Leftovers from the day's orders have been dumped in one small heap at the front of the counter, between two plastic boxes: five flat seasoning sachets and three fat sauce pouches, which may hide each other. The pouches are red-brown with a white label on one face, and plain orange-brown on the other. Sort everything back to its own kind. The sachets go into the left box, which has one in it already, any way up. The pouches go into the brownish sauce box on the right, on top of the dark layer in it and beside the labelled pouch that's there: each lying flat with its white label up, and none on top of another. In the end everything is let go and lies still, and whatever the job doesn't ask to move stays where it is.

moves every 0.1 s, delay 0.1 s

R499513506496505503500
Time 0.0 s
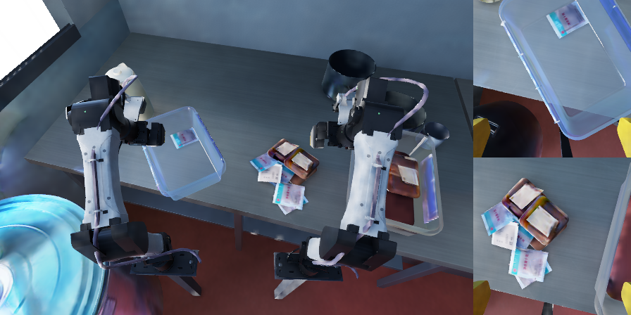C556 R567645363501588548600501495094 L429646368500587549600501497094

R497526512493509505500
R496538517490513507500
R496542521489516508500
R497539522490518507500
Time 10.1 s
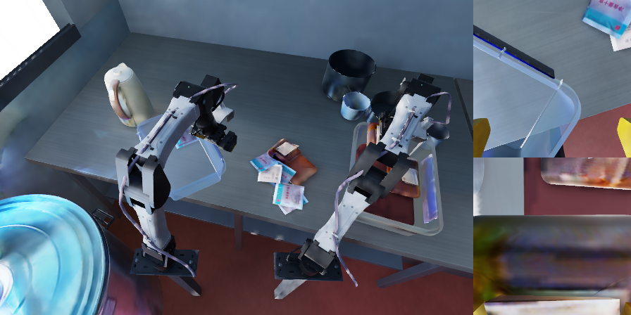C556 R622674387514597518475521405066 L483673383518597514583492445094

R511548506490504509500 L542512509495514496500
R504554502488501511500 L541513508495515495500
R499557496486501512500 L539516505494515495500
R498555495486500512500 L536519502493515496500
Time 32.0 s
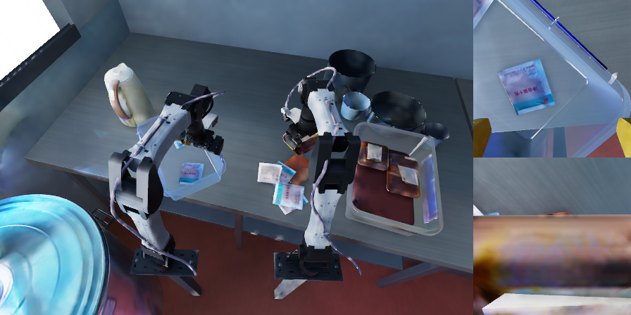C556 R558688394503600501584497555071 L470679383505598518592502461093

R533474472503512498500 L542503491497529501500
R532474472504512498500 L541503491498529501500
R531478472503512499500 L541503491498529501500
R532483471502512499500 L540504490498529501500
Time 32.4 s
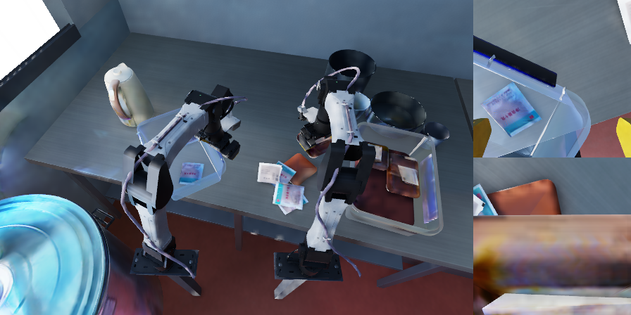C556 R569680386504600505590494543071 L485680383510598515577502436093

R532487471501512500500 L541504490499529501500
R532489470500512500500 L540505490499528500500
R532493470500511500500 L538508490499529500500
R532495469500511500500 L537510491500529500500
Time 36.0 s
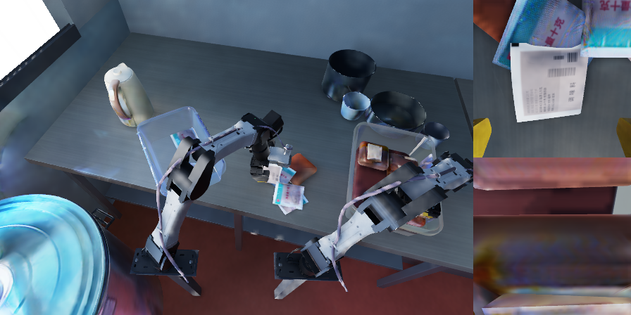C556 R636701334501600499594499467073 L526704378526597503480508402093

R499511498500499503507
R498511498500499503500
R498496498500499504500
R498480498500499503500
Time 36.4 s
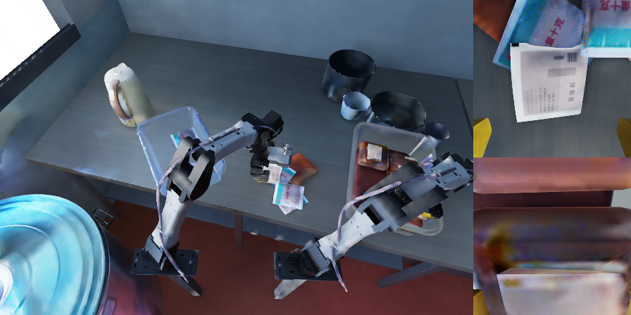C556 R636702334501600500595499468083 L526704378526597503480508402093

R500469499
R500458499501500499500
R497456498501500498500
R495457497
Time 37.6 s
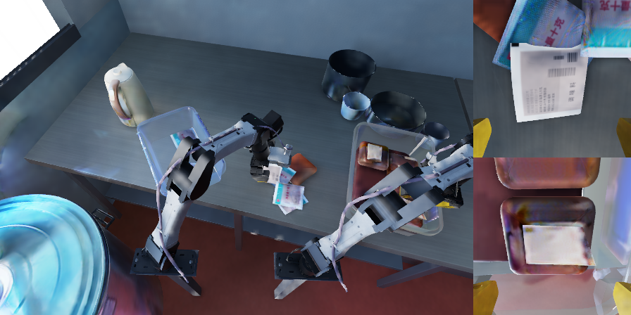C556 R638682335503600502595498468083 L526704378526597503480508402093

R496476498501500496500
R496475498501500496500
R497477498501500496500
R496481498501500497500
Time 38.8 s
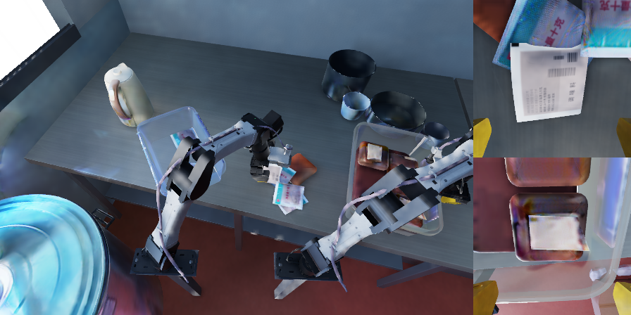C556 R637674334507600504595495468083 L526704378526597503480508402093

R501503500
R501503500
R501503500
R501503500
R501503500
R500503500
R500503500
R500503500
R500503500
R500503500 L504512500508500498500
R500503500 L507524500516501496500
R500502500 L509534501517501495500
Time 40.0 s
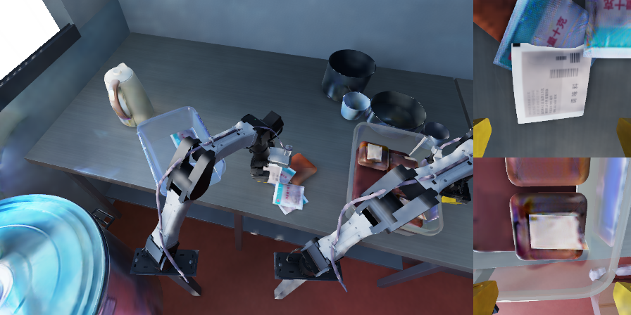C556 R636674334507600504595495468083 L525707378525597505479510403093

R500502500 L517527508518500493500
R500502500 L524510519517499490500
R500502500 L522504521513498491500
R500502500 L515504516509498493500
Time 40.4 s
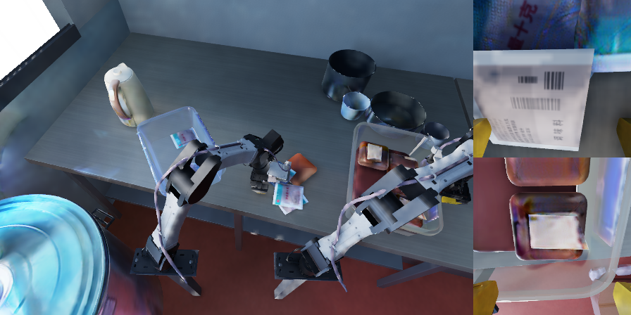C556 R637674334507600503595495468083 L527718376526595515477521405093

L508506508504499497500
L503508502
L501508500
L501508500500499500495
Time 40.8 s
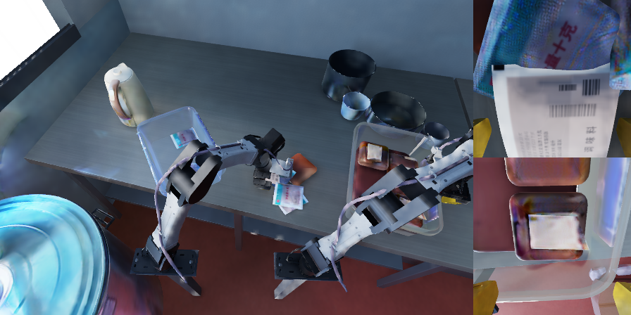C556 R637674334506600503595495468083 L530717379530593520479527406093

L501508500500499500495
L500508500500499500490
L499507499500499500490
L499507499500499501490
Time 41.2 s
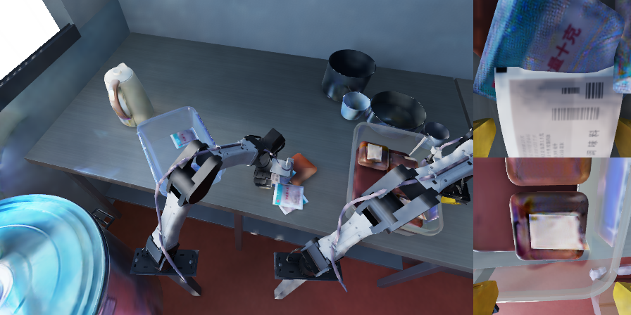C556 R636674334506600503595495468083 L530717380531593521479528406083

L498506498500500501490
L498506498500500501490
L497506499500500501490
L497489499500500501490
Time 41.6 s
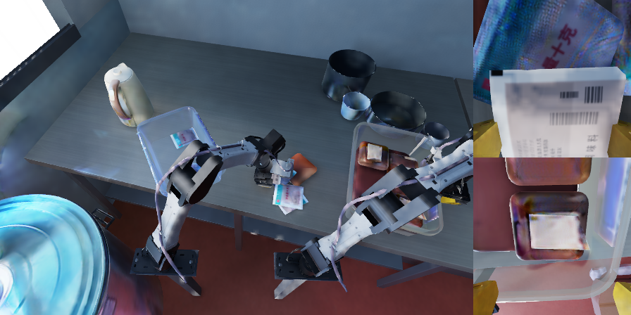C556 R636674334506600503595495468083 L531718379531593520479528406069

L498472500500500501490
L497456500500500501490
L499441500500500500495
L500447500501500499495
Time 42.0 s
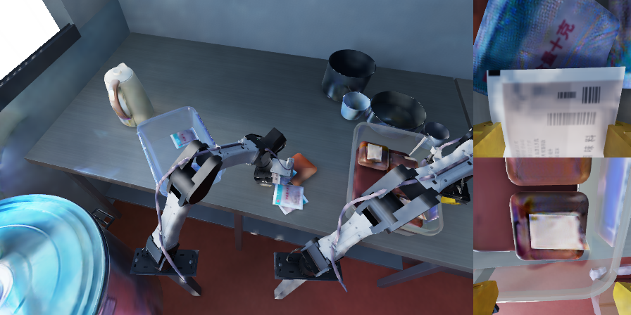C556 R636674334506600503595495468083 L530715379529594520479526406065

L498458498501500499495
L495469497500500499505
L497473497
L500471499502500497500
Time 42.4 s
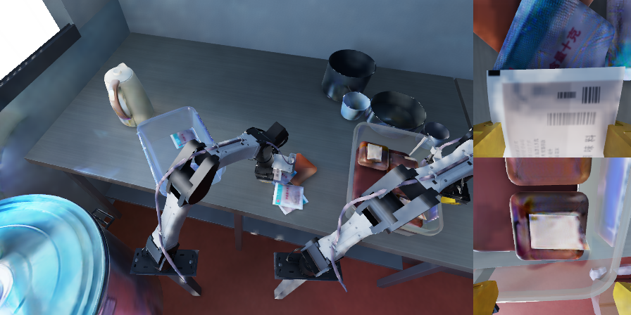C556 R636674334506600503595495468083 L530710379527594519479525405065

L501470501503500496500
L502472502503500496500
L502478502502500496500
L502490501
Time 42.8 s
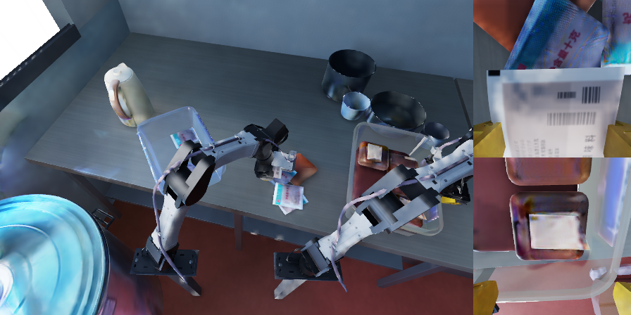C556 R636674334506600503595495468083 L530704380529593520479527406065

L500502498
L499506497
L499506498
L499506499
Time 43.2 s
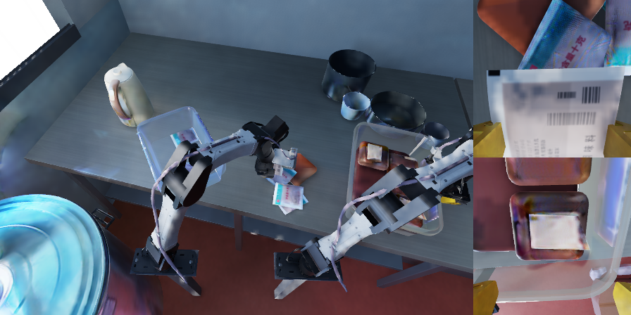C556 R636674334506600503595495468083 L531702380530593521480528406065

L500506498
L500506499
L499505499
L499505499
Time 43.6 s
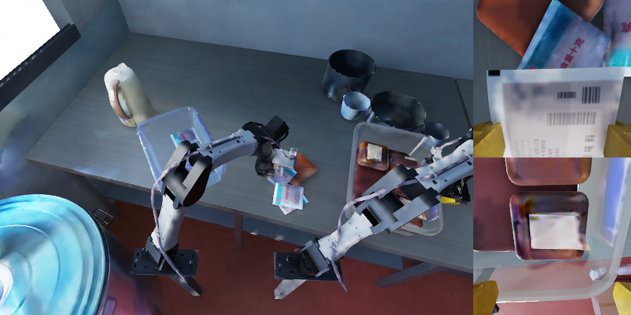C556 R636674334506600503595495468083 L531702379531593521480528406065

L499505499
L499505499
L500504500
L500503501
L501502501
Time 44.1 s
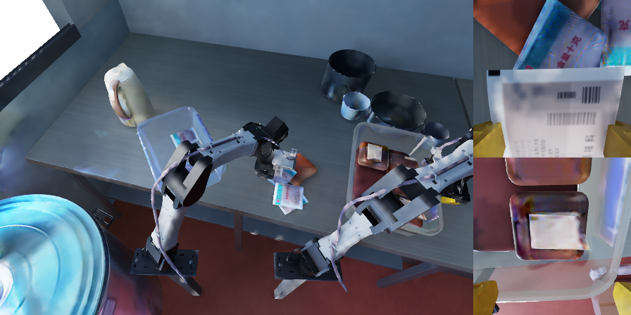C556 R636674334506600503595495468083 L530703379530593520479527406065

L501502501
L501502501
L501502501
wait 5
L487479504500499501500
L474460508499498502500
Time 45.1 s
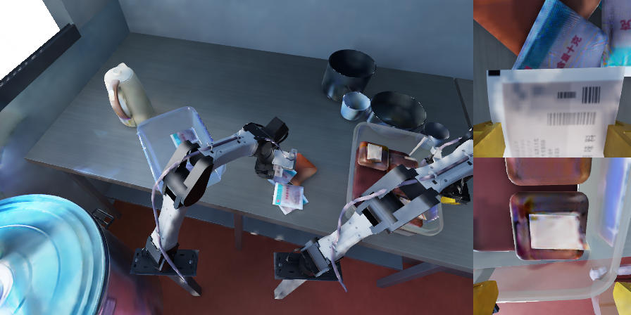C556 R636674334506600503595495468083 L530703379530593520479527406065

L459445511499498503500
L448434514499498503500
L446439509
L449449503499501503500
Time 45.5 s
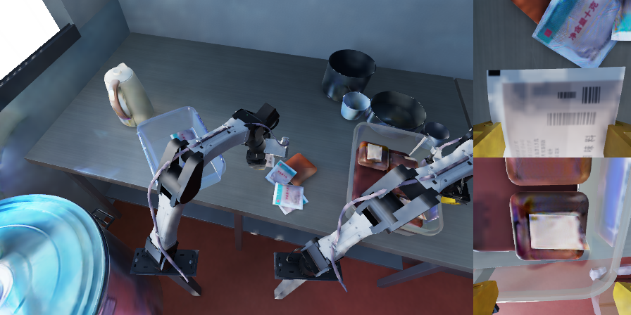C556 R636674334506600503595495468083 L520692385527594520484525404065

L458463497498502503500
L459474497497502504500
L457478499498502504500
L453479502499501503500
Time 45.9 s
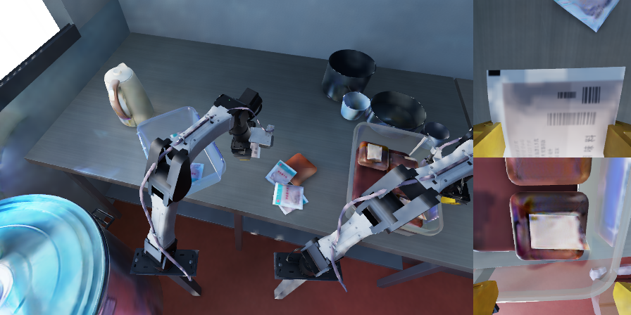C556 R636674334506600503595495468083 L507685388523596517485521403065

L451478504500501502500
L452480503500501502500
L454484501499502503500
L454487500498502503500
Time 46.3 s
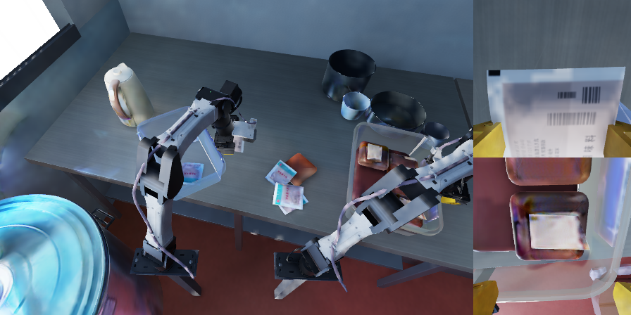C556 R636674334506600503595495468083 L492683392519597517488519403065

L454488500498502504500
L455487500498502503500
L455486501499502503500
L455485502499502503500
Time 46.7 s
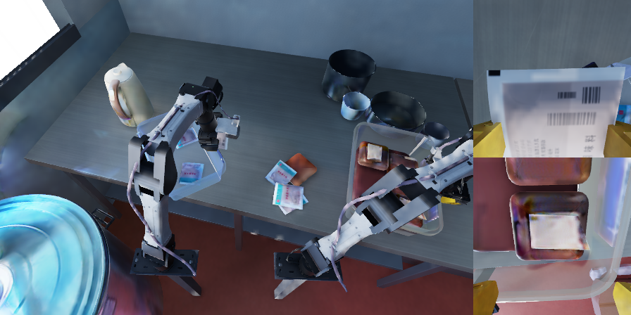C556 R636674334506600503595495468083 L478683395516598514490516402065

L457485503499502503500
L457487503499502503500
L457491503498502504500
L457495502497501505500
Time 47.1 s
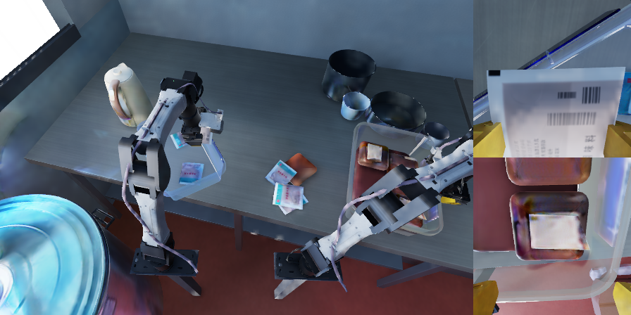C556 R636674334506600503595495468083 L464680398513598515492517402065

L456498503496501505500
L455499503495501506500
L456498503496501506500
L460508501495501505500
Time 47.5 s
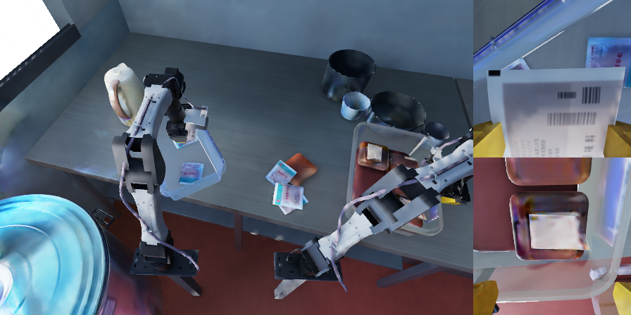C556 R636674334506600503595495468083 L450680402510598514495515401065

L463518499493502505500
L476516496494502504500
L485526495493503503500
L492532494493503502500
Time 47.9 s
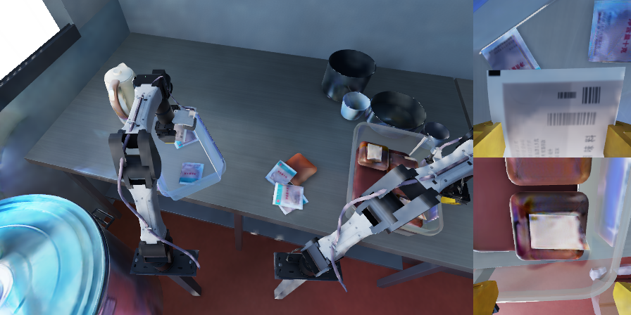C556 R636674334506600503595495468083 L440685404507599510496511401065

L493536494493503502500
L494541496493502502500
L494542497494502502500
L494542497495502501500
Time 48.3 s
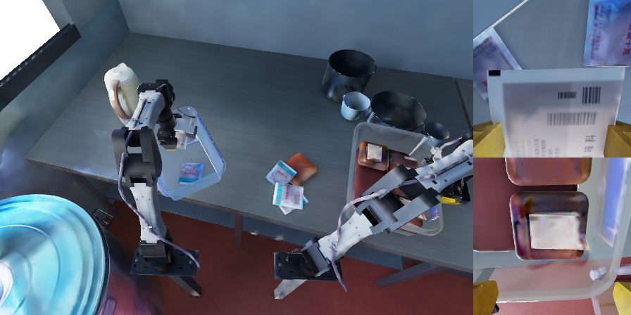C556 R636674334506600503595495468083 L440697403507600504494504400065

L495542497495502501500
L495535498496501501500
L496528498
L496522498
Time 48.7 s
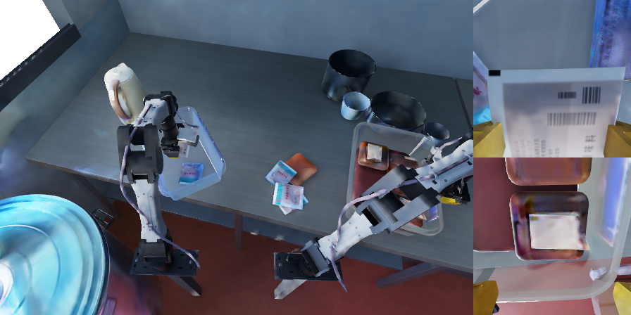C556 R636674334506600503595495468083 L439709402507600499494500400065

L496520496
L496514496498501501529
L496509495498501501529
L496480494498501501518
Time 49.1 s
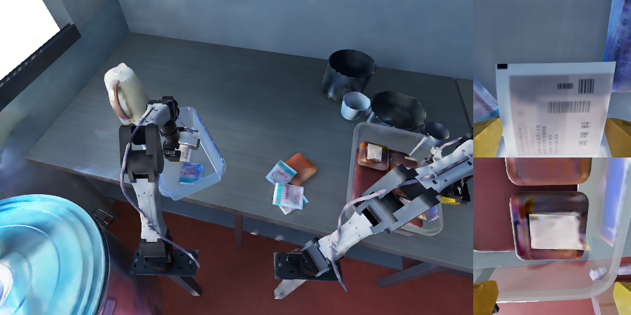C556 R636674334506600503595495468083 L439715403507600500494501400084

L496455493497501501500
L496433493500501501500
L496420492504501501500
L497421483504501501500
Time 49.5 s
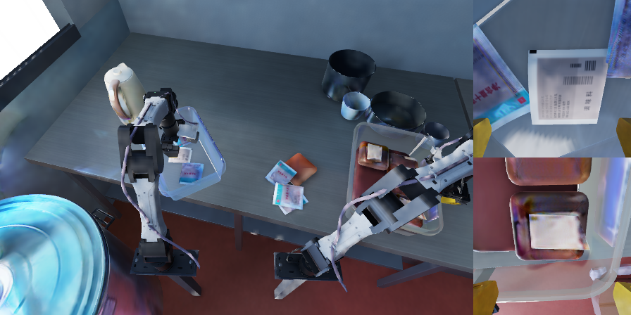C556 R636674334506600503595495468083 L439705406507600504494504400093

L499420479505501501500
L512437477504497500500
L526456473501493499500
L529474472498492498500
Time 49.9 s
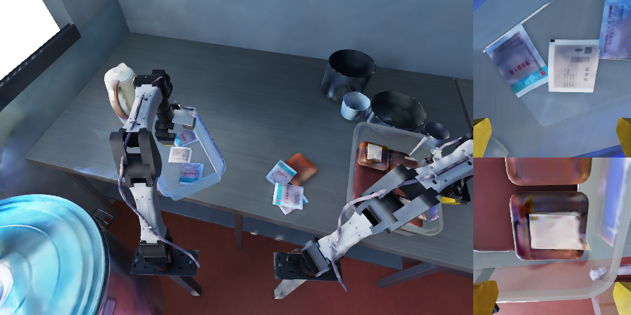C556 R636674334506600503595495468083 L440685406507599513496513401093

L536486472498490498500
L536492472498488497500
L535492474499486497500
L538488479502486496500
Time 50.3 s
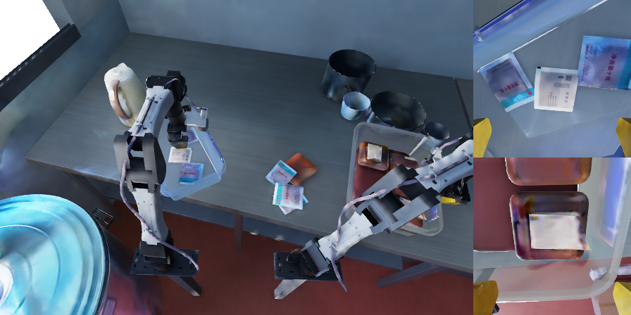C556 R636674334506600503595495468083 L453683399508599510503510401093

L538488482503485496500
L536489482503485496500
L537489483503485496500
L537490483503484496500
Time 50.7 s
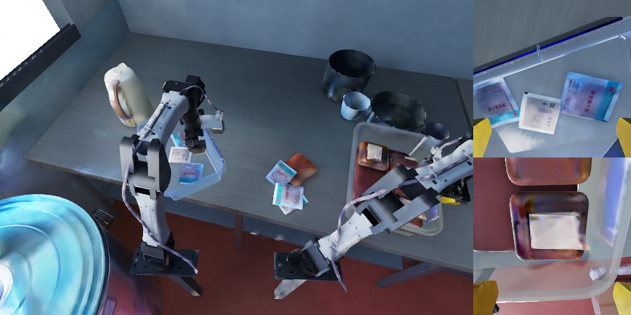C556 R636674334506600503595495468083 L467683394510599511514510402093

L535489483503485496500
L535490483503484496500
L535489483503484496500
L534489484503484496500
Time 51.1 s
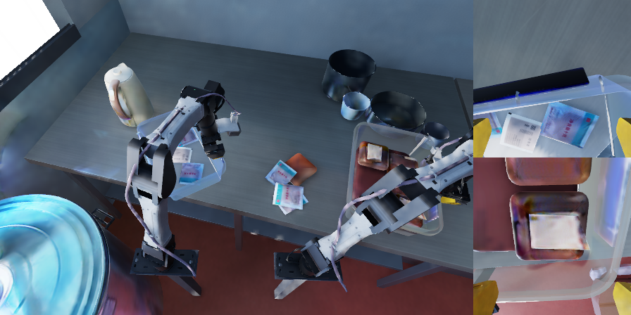C556 R636674334506600503595495468083 L481684390512598513526510404093

L534489484503485496500
L534490485503484496500
L533490486503484496500
L534493486502484496500
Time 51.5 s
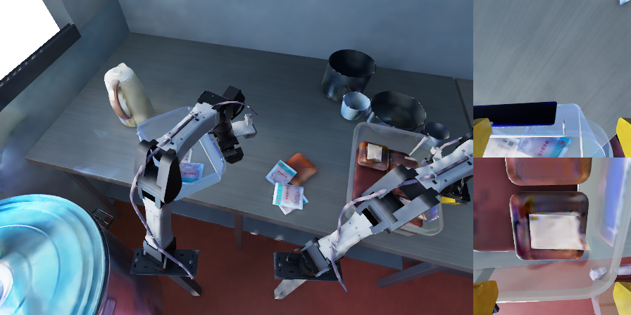C556 R636674334506600503595495468083 L494684385514598516538509408093

L535496487502484495500
L533498490502485496500
L534504492502484496500
L535510493502484496500
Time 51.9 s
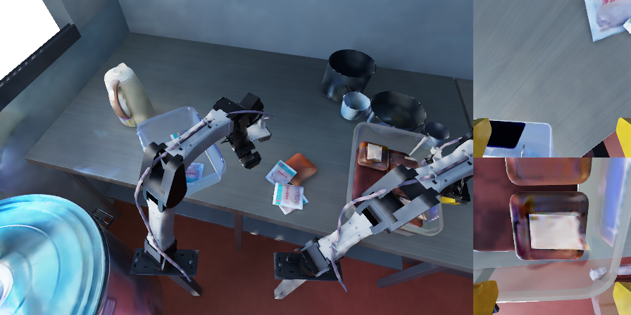C556 R636674334506600503595495468083 L507684380516597517549508413093

L533510494502485495500
L533514494502485495500
L531519494502485495500
L529523494501485497500
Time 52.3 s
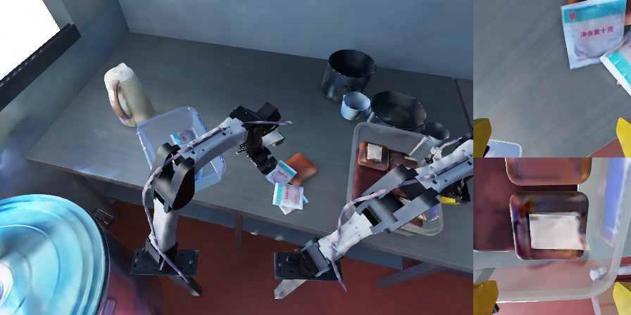C556 R636674334506600503595495468083 L519688376519596520559505420093

L529525494501485497500
L528522496502486496500
L524519497502487496500
L519515498502489497500
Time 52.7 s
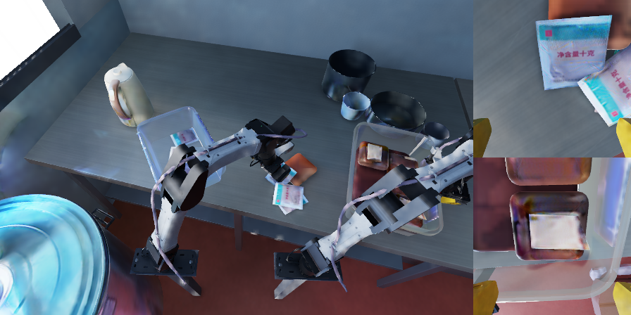C556 R636674334506600503595495468083 L529696373520596521568502427093

L511509501502492498500
L508508501502493499500
L507507501503494500500
L507509500502495501500
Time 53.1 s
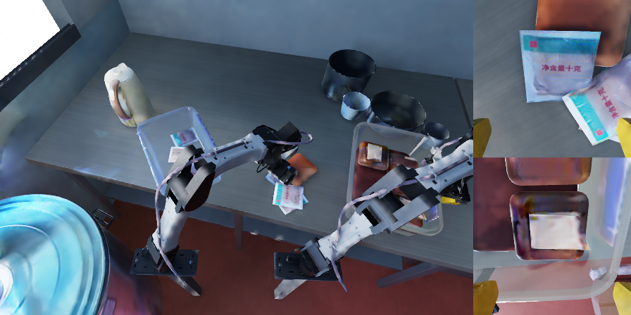C556 R636674334506600503595495468083 L534699372522595523574499432093

L507509499502496501500
L505507500502496501500
L505504502503496500500
L505503502503496500500
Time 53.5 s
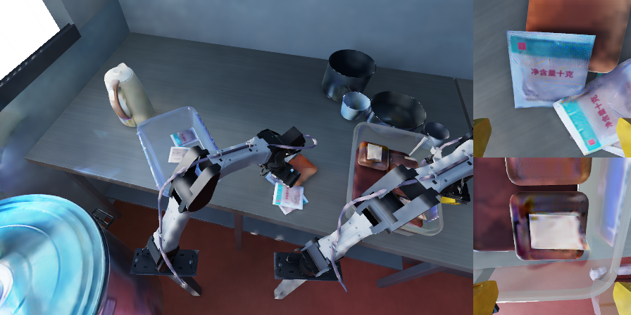C556 R636674334506600503595495468083 L537702371522595523576498435093

L505504501503496500500
L503504501502497501500
L500502502502498502500
L498501503502499502500
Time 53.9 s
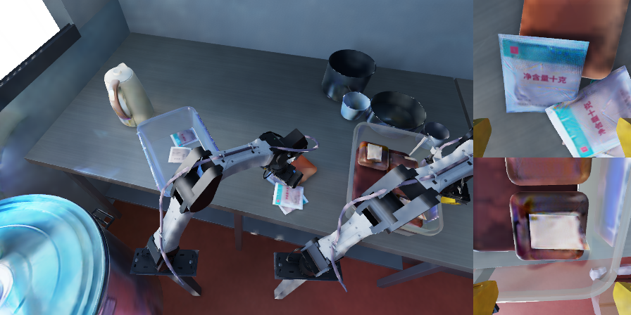C556 R636674334506600503595495468083 L539703370522595524577497437093

L498499503503499502500
L498498503503499502500
L498498504503499502500
L498498503
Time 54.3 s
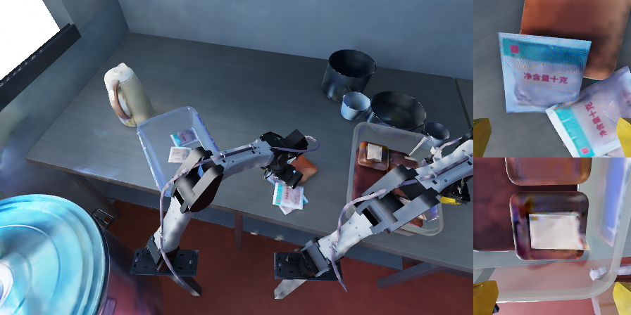C556 R636674334506600503595495468083 L538704370522595524578498437093

L499498502
hold
hold
hold
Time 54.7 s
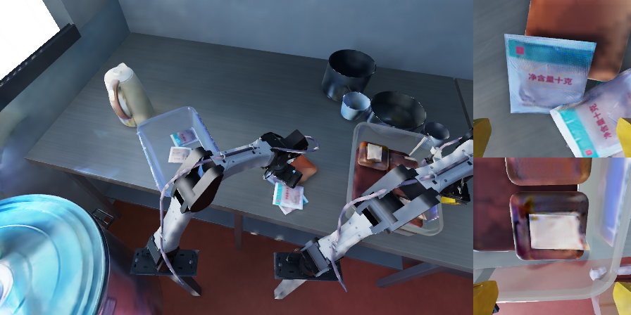C556 R636674334506600503595495468083 L538704371520594526578500438093

hold
hold
hold
hold
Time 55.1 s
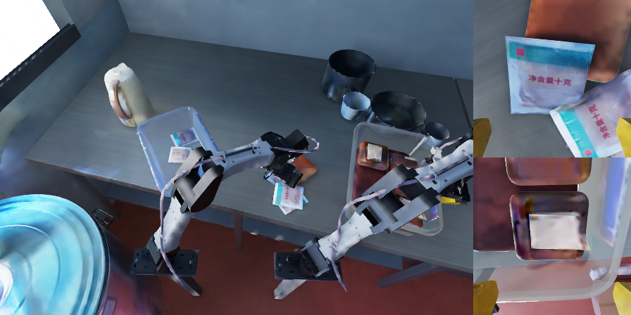C556 R636674334506600503595495468083 L538703371520594526578500438093

hold
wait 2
L502512507501504501500
L504524513503508503500
L507534517504508504500
